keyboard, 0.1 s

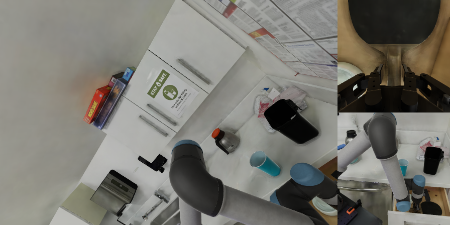R 38 821 466, 0 100 0, -8 0 -100, 35. Camera 687, -12 8 99, 58 82 0

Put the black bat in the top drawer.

> x30
